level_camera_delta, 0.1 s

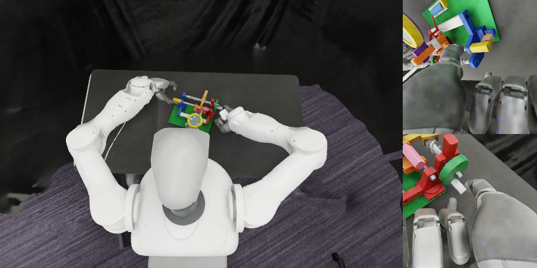R 124 1161 486, -42 39 82, 14 -86 48, 31, tips -40 -79 197, -37 -117 196, -17 -77 100, 3 -78 93, 23 -84 83. L -137 1128 553, 34 93 -15, 9 13 99, 66, tips -52 59 201, -52 136 201, -20 75 101, 1 77 96, 18 80 85. Camera 1240, 1 95 30, 100 -1 0

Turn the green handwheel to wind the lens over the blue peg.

R507488500507494494502t500500500i500501500 L500500500500500500502t500501500i500500500r500500500l500500500
